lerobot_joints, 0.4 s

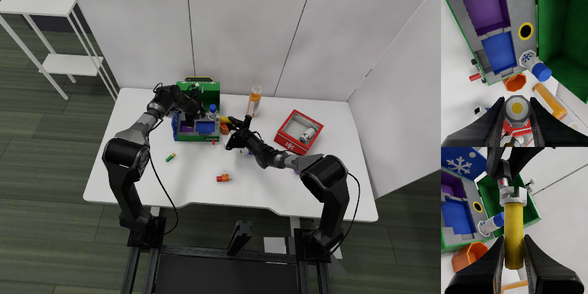R joints 39 114 -55 1 -43 -58, 408 31 173, 76 63 -18, 46 -32 83, 21. L joints -12 104 -85 -21 50 -82, 431 151 184, 35 -37 -86, 91 -7 40, 27. Camera -136 40 961, 48 2 -88, 8 -100 2
{"right_j1.pos": 39.1, "right_j2.pos": 114.3, "right_j3.pos": -55.1, "right_j4.pos": 1.1, "right_j5.pos": -43.3, "right_j6.pos": -58.0, "right_grip.pos": 21, "left_j1.pos": -12.2, "left_j2.pos": 103.8, "left_j3.pos": -84.6, "left_j4.pos": -21.5, "left_j5.pos": 49.7, "left_j6.pos": -82.4, "left_grip.pos": 27}

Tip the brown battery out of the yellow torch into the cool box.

{"right_j1.pos": 27.9, "right_j2.pos": 98.2, "right_j3.pos": -48.5, "right_j4.pos": -24.3, "right_j5.pos": -11.7, "right_j6.pos": -21.6, "right_grip.pos": 0, "left_j1.pos": -28.3, "left_j2.pos": 105.0, "left_j3.pos": -69.5, "left_j4.pos": -38.8, "left_j5.pos": 15.0, "left_j6.pos": -47.5, "left_grip.pos": 0}
